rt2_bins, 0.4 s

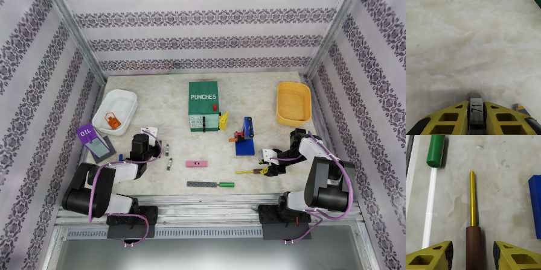R 181 -232 63, 0 67 -75, 100 1 0, 34. L 321 234 45, 78 -16 -60, -20 -98 -1, 12. Camera -162 3 957, 49 1 -87, -1 -100 -2

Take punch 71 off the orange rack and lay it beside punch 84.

0 128 128 128 128 128 128 158 121 130 116 128 131 128 229
